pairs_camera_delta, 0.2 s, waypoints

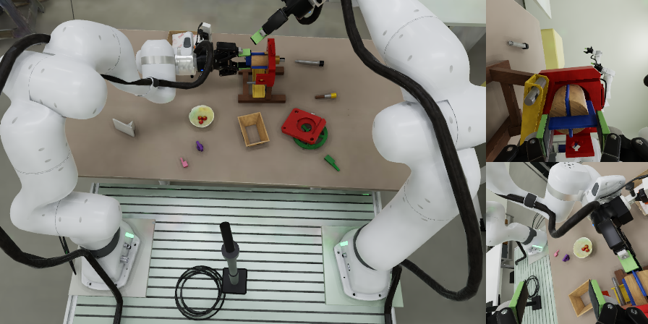R 36 -334 969, -75 53 40, 17 -43 89, 76. L 16 -329 1148, 100 -4 1, 0 -39 -92, 60. Camera 1076, 1 -38 -92

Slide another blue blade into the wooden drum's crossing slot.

R: position x=+0 y=+0 z=+0 rotation rx=+0.1 ry=+0.1 rz=+0.0 grip=+1 | L: position x=-5 y=+0 z=+0 rotation rx=+0.2 ry=-0.1 rz=+0.0 grip=-41
